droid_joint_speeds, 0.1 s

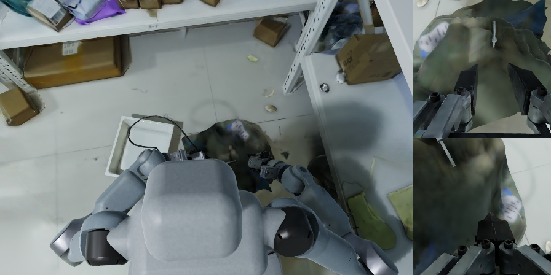R joints -96 42 22 112 -19 -7 -26, 330 -218 186, 54 41 -73, 84 -27 47, 0. L joints 63 -56 7 -113 6 33 45, 296 -52 239, 14 -70 -70, -98 -17 -3, 31. Camera -40 -23 1554, 32 -1 -95, -7 -100 -1

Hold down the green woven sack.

[0.16, 0.05, -0.19, -0.14, -0.14, 0.08, 0.00, 1.00, -0.44, -0.18, 0.28, 0.12, 0.11, 0.27, 0.27, 0.71]
